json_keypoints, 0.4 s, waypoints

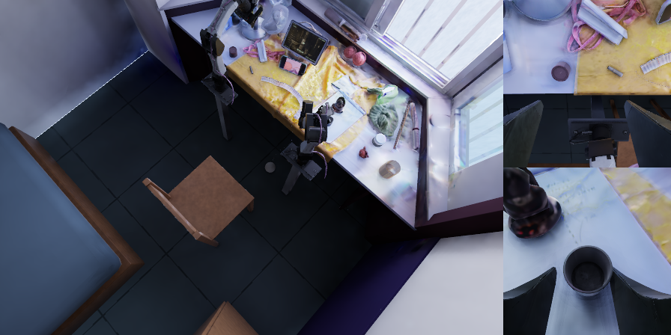R 277 -273 41, 82 -47 -33, -50 -87 -1, 57. L 276 373 310, 45 0 -89, -2 -100 -1, 87. Camera -580 -503 1650, 21 20 -96, 70 -71 0
{"right": {"points": [179.0, -216.7, 80.9, 296.5, -239.9, 41.6, 257.7, -306.8, 41.1]}, "left": {"points": [221.7, 373.5, 417.2, 275.1, 320.0, 309.7, 276.9, 427.0, 310.6]}}

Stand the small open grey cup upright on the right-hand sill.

{"right": {"points": [177.6, -221.6, 78.2, 293.2, -244.9, 35.8, 257.9, -308.4, 36.5]}}
